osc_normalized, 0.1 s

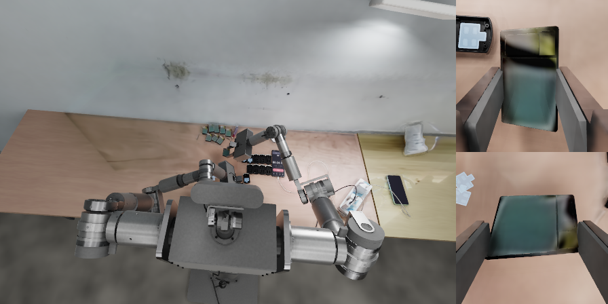R 502 26 91, 2 64 -77, 100 -4 0, 48. L 323 -42 66, 5 -51 -86, -98 -20 6, 27. Camera -125 -10 1236, 48 3 -88, 9 -100 1

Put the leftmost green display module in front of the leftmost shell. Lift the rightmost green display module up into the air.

[0.000, 0.000, 0.000, 0.000, 0.000, 0.000, 0.07, 0.012, -0.036, -0.027, 0.000, -0.031, -0.033, 0.48]
